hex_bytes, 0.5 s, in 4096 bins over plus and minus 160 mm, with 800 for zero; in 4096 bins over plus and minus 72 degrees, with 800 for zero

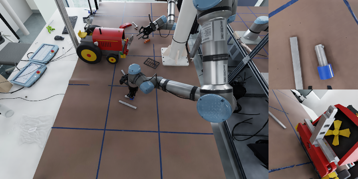R 40 854 1228, -83 34 -44, -54 -67 51, 30. L -14 926 565, -4 100 -2, 55 4 84, 28. Camera 1009, 0 83 56, 100 0 0

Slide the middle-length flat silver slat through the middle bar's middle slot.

800800800800800800A9F7DB7C59497F98007E1ADA
